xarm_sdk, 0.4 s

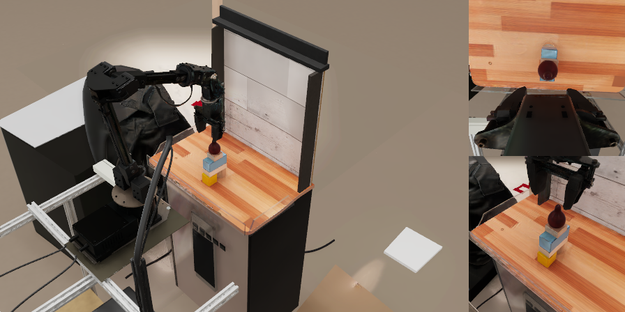R 240 1 165, -1 1 -100, 3 -100 -1, 50. Camera -494 -809 975, 55 54 -63, 70 -71 0
arm.set_servo_cartesian([239.7, 1.3, 164.6, -179.3, 0.3, 1.7])
arm.set_gripper_position(754)

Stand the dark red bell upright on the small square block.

arm.set_servo_cartesian([225.0, 2.1, 181.4, -179.6, 0.8, 1.5])
arm.set_gripper_position(765)
